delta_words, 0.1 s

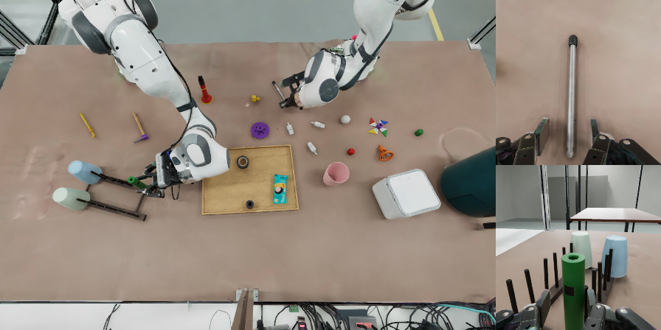R -411 819 224, -95 25 -19, -20 -2 98, 42. L 166 918 643, -23 86 46, 89 0 45, 46. Camera 933, -2 94 34, 100 2 0

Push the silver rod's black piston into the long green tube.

R left 6 up 1 away 5 tipnear 1 tipright 1 close 1 L close 1
